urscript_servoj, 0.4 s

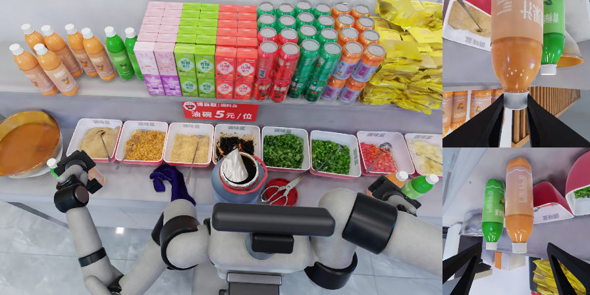R joints -66 110 -111 -120 -81 26 -29, 222 -501 199, 54 -55 -64, 71 70 0, 88. L joints 48 43 82 -131 -89 -53 -31, 279 591 250, 61 59 -52, -70 71 -2, 28. Camera -102 73 1042, 49 2 -87, 4 -100 0
servoj([-1.1442, 1.9242, -1.9398, -2.1008, -1.4136, 0.4599, -0.5040]) # right
rq_move(5) # right
servoj([0.8300, 0.7422, 1.4378, -2.2796, -1.5462, -0.9246, -0.5451]) # left
rq_move(177) # left

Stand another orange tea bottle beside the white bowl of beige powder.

rq_move(0) # right
servoj([0.8632, 0.7046, 1.3146, -2.2934, -1.7084, -0.8132, -0.4678]) # left
rq_move(255) # left
